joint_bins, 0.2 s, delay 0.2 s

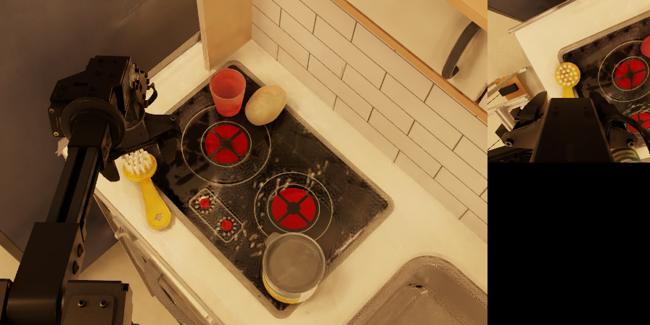R joints 44 3 21 0 65 -23, 207 198 70, -2 -2 -100, 92 -40 -1, 51. Camera 77 -92 728, 29 29 -91, 71 -71 0

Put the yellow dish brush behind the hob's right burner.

128 129 128 128 128 128 255
